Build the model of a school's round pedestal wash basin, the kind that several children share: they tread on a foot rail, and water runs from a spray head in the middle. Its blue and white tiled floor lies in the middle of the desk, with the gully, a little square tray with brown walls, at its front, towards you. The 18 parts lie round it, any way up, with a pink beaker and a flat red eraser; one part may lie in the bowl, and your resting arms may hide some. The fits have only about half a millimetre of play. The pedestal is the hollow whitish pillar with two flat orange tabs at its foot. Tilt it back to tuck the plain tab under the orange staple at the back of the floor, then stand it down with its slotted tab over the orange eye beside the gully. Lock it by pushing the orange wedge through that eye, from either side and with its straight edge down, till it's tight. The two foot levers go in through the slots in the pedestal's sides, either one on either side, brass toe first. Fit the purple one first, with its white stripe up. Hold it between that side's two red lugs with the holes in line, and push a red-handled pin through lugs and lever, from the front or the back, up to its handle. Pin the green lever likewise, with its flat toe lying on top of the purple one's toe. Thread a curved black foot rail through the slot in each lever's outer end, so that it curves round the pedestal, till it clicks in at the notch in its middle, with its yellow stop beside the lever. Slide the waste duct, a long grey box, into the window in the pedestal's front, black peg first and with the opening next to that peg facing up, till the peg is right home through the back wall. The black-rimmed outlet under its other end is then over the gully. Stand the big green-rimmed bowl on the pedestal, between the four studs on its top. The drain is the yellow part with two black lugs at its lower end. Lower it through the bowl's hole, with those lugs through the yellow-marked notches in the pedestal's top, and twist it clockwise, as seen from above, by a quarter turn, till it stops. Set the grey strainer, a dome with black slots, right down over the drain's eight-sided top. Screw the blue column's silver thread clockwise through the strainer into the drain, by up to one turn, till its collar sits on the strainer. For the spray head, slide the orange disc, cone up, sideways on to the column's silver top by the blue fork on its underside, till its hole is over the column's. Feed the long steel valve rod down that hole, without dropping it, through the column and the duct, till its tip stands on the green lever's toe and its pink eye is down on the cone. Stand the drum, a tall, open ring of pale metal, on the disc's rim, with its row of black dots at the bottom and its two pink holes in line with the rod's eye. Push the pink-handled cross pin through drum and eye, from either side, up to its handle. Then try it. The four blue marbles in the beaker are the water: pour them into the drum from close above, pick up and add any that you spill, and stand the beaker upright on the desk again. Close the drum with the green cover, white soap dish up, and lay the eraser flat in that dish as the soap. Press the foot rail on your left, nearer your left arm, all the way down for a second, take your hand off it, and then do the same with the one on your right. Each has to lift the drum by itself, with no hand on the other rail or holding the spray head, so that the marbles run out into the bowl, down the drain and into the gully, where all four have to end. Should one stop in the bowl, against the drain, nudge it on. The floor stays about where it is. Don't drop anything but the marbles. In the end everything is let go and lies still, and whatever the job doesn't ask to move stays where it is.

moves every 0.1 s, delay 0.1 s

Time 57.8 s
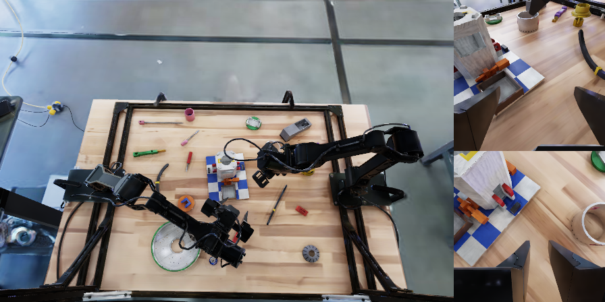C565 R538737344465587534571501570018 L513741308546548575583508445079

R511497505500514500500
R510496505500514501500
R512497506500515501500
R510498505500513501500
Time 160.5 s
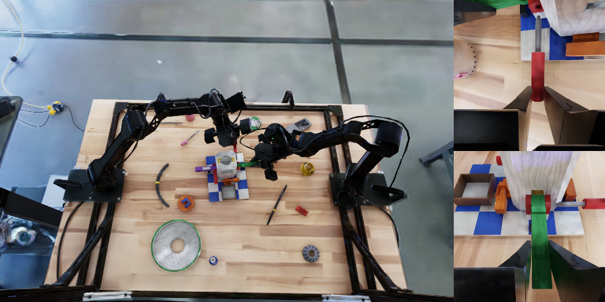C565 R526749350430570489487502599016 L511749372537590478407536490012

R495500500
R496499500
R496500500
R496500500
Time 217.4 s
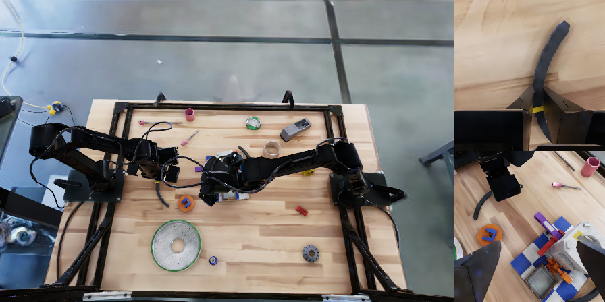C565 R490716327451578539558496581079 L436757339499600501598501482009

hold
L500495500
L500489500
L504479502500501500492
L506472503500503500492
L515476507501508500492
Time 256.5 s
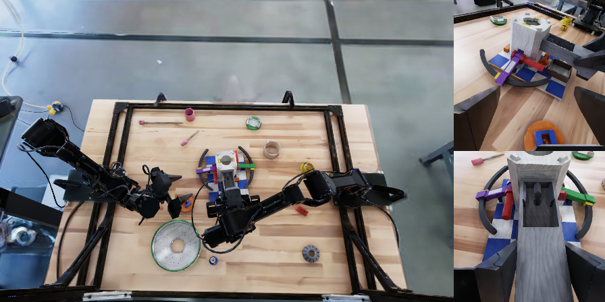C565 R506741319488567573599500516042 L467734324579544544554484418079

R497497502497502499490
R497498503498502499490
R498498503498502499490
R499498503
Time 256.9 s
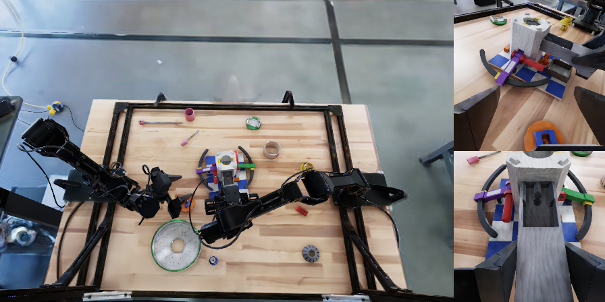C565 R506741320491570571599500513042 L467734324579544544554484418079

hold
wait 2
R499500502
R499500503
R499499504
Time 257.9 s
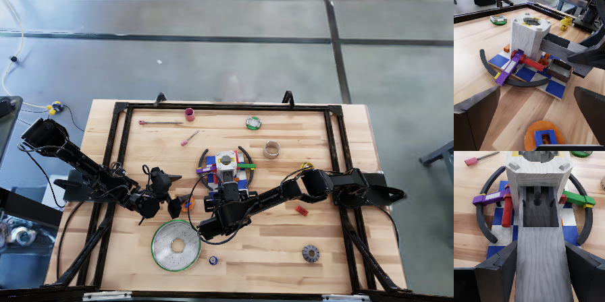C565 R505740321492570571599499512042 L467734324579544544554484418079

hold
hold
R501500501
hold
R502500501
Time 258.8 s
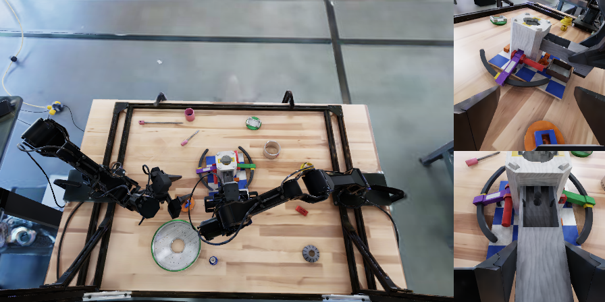C565 R505740321491570571599500513042 L467734324579544544554484418079

R499501500
hold
hold
R500500500
R499500500
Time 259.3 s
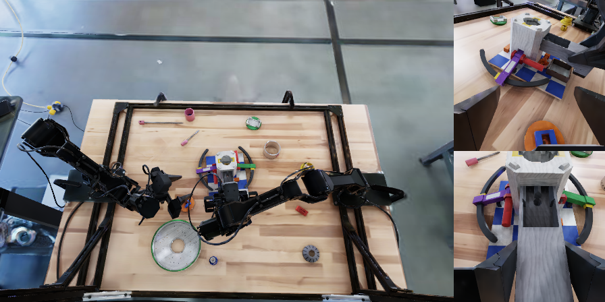C565 R505740321491570571599500513042 L467734324579544544554484418079

R499499500
R500499500
R501499500
R501499500
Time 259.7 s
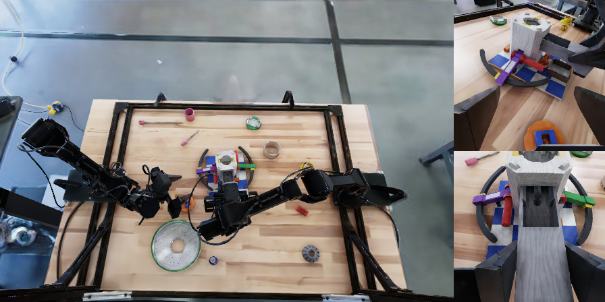C565 R505740321491570571599500513042 L467734324579544544554484418079

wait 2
R500500500
R500501501
R500500503
R500500505
R500501505
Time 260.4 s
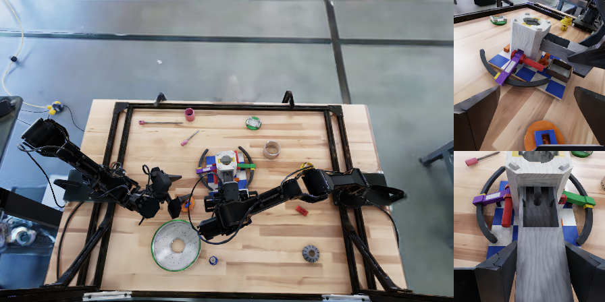C565 R505740322491570571599500513042 L467734324579544544554484418079

R499501504
R499500504
R499500505
R499501505
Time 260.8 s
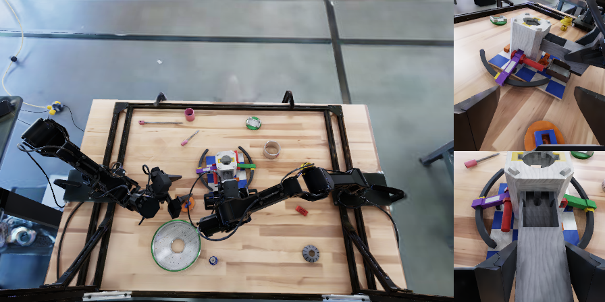C565 R505740324491570571599500513042 L467734324579544544554484418079

R499501505
R500500504
R500500504
R499501505
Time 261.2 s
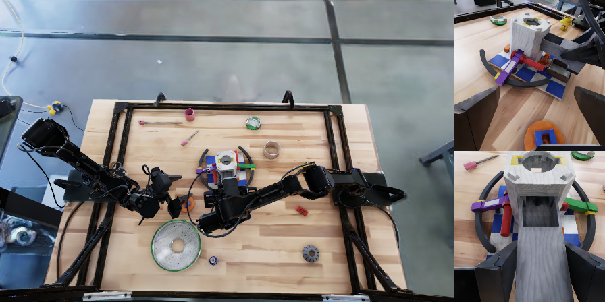C565 R505740325491570571599500513042 L467734324579544544554484418079

R499501505
R499500505
R500500505
R499500505
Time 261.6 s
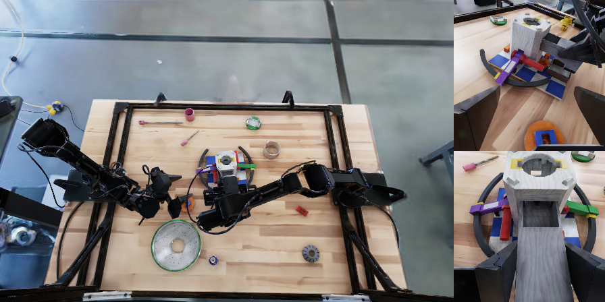C565 R505740327491570571599500513042 L467734324579544544554484418079

R499501504
R499500505
R499500505
R500501505499500500490
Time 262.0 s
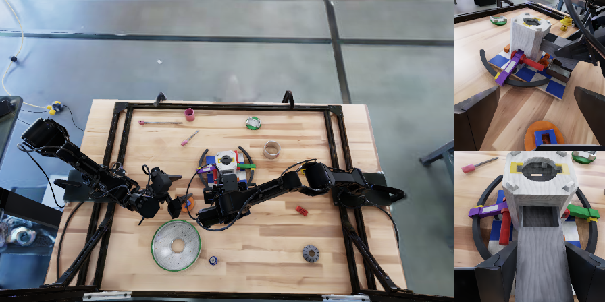C565 R504740329491570571599500513042 L467734324579544544554484418079

R499501505
R499501505
R499500505
R500500505
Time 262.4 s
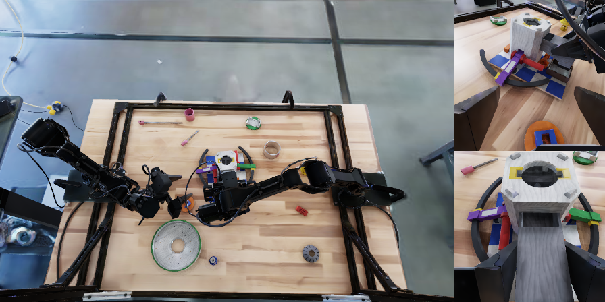C565 R504740331491570570599500513042 L467734324579544544554484418079

R499501504
R499501504
R499500505
R499501506
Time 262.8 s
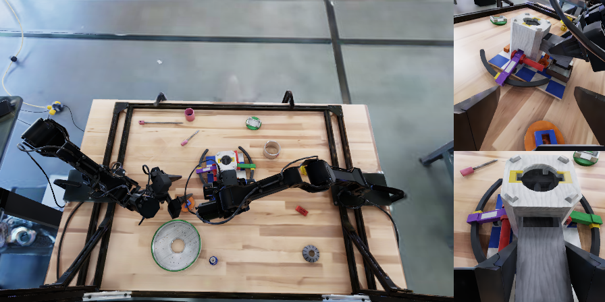C565 R504740332491571570599500513042 L467734324579544544554484418079

R500500500
R500500500
hold
hold
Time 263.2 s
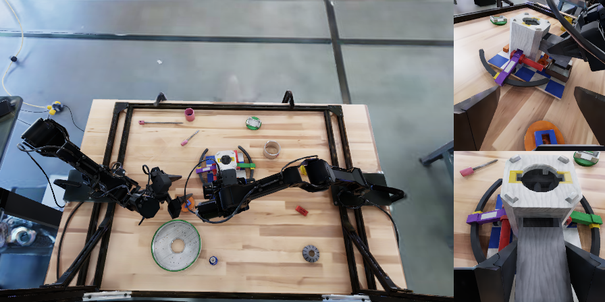C565 R504740333491571570599500513042 L467734324579544544554484418079

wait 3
R500501501
R501500500
hold
R502500501
R501501500
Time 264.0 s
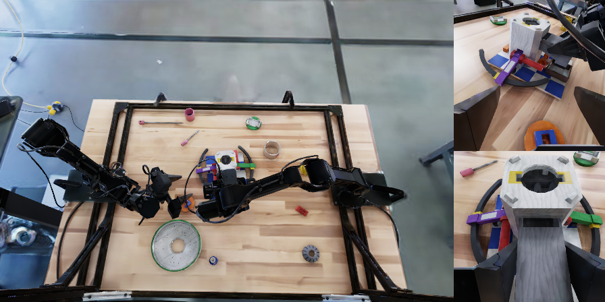C565 R504740333491571570599500513042 L467734324579544544554484418079

R500502501
R499502500
R500502500
R499501500
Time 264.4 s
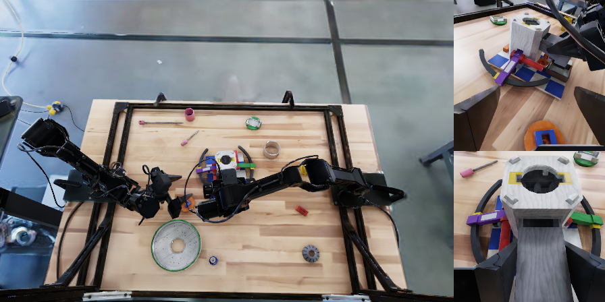C565 R504741333491570571599500513042 L467734324579544544554484418079

R499500499
hold
R499500499
R500499500
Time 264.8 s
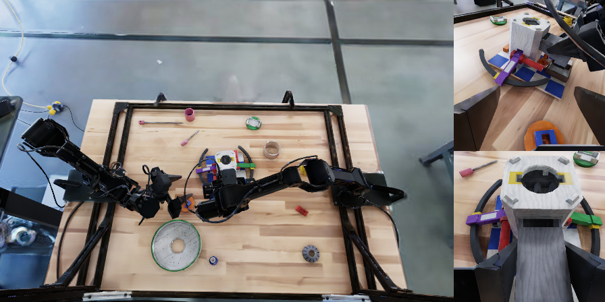C565 R504740333492570571599499513042 L467734324579544544554484418079

hold
R501499500
R501498500
R500500500
hold
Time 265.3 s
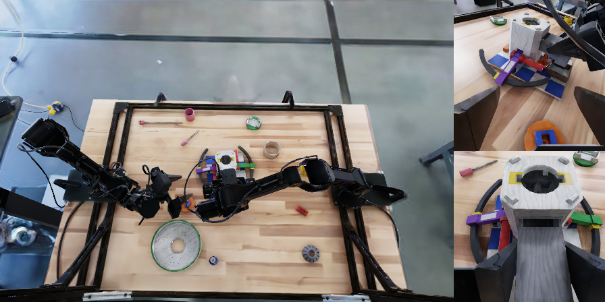C565 R504740333492571570599500512042 L467734324579544544554484418079

R500500501
R500501500
R500501502
R500500504
R499500505
R499500504
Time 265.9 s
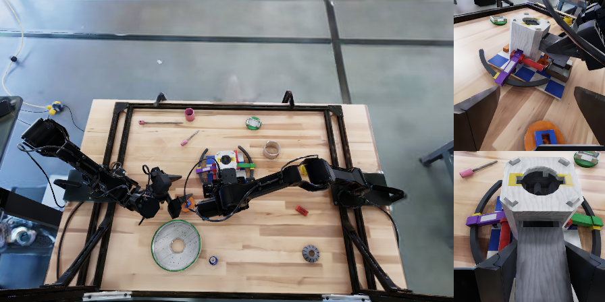C565 R504740334491571570599500513042 L467734324579544544554484418079

R500501502
hold
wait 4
R500501501500500500514 L498501496499500503500
R500501501500500500509 L496501492498501505500
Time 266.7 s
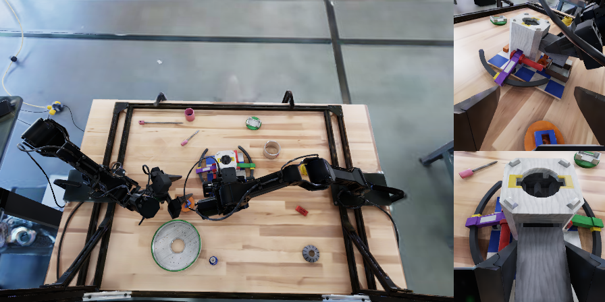C565 R504740334491571570599500513042 L468733323578544544555485418079

R500500501500500500507 L495500488496502507500
L493500487496502508500
L493500486496502509500
L494500489497501507500
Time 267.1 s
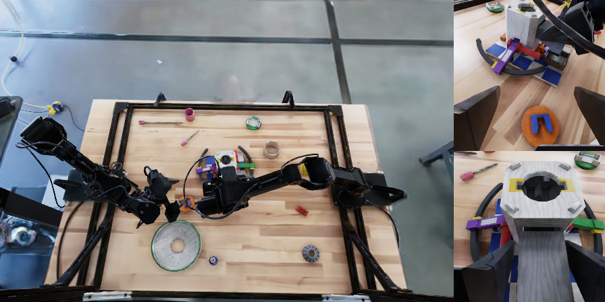C565 R503740335491570571599500513050 L464734318573555540554488417079

R501499498 L494499490497501507500
R501497497 L493499489497502508500
R501496496 L492499487496502509500
R501495496 L492500487496502509500
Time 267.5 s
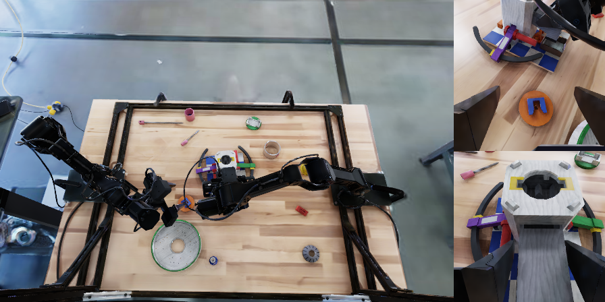C565 R504740334491570571599500513050 L462734314567565536554491416079

R501492495 L492499488496501509460
R502489493501499501500 L492500488497502509460
R503487492501498501500 L492500487496502508460
R503487492501498500500 L492500487496502508475
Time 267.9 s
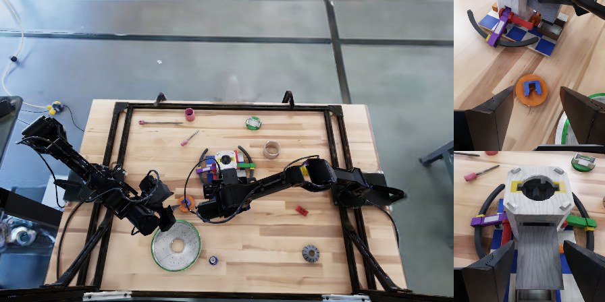C565 R504736331489570571599500514050 L458734309560574531553493415036

R502492495 L495500491498501506487
R504492501501496501500 L495500491498501506500
R506491504502493502500 L493501489497501508500
R508490506503492502500 L492500486496502509500
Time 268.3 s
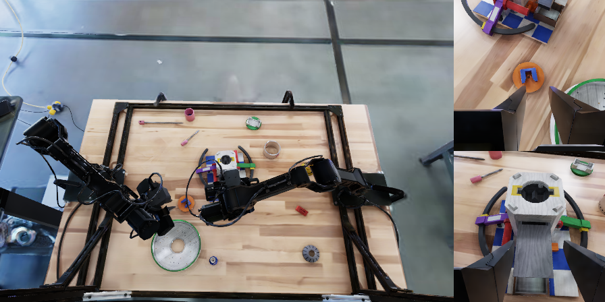C565 R506732331485568571598501520050 L456734305552581528552496415024

R507491506503493502500 L492500487496502509500
R508493507503492502500 L493500488496502508500
R510495508504492501500 L494500489496501508500
R511496508504491501500 L493500489497501508500
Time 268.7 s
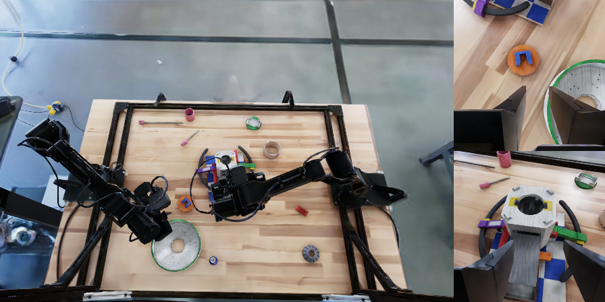C565 R510729333476565572595501531050 L453734300543587522550497414024

R510497507503492501500 L493500490498501506500
R510498507502492501500 L495500491498501505500
R511500509503491501500 L496500491497501506500
R511501509503491502500 L495500491497501506500
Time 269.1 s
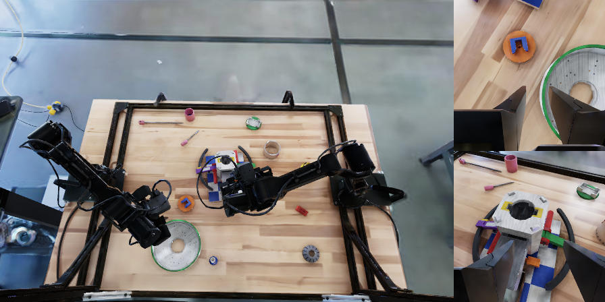C565 R514728336466562571591501542050 L451734297535592519549499413024

R509501507503492501500 L495500493498501505500
R509502507503492501500 L496500494499501504500
R510503508503490501500 L496500494498501504500
R511504509503490501500 L495499493498501505500
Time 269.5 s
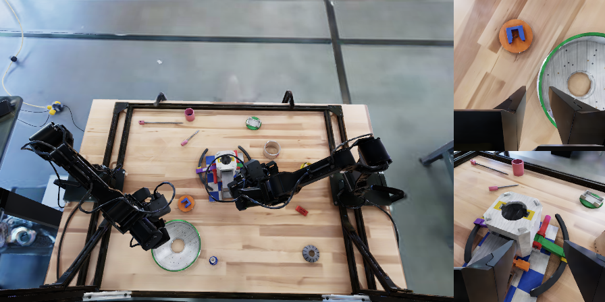C565 R518729339457558569585500553050 L449735294530594517548500412024

R507502505502493501500 L496500495499501504500
R507503505503492501529 L497499496499501503500
R508504507503489502529 L497499495498501503500
R508505508504488501519 L497499495498500503500
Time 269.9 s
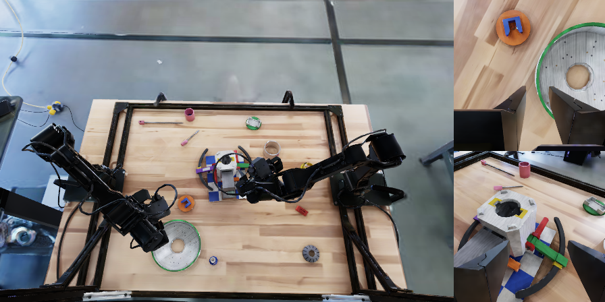C565 R522730341447555565577499564075 L447734292525596515547501412024

R507504507504488502500 L498500498
R506504507504488502500
R505503506504488502500
R504501506505488503500
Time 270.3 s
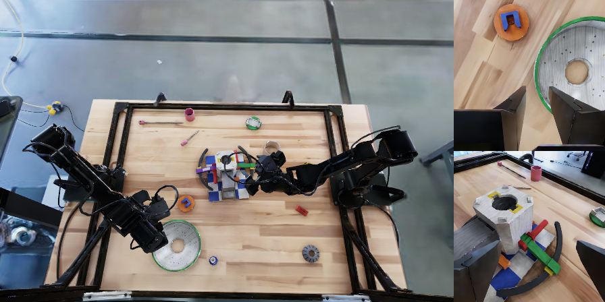C565 R524732344436551558566497575078 L447734292523596514547501412024

R503501506506487503500
R502501505505489502500
R501500504505489502500
R501499505505488503500
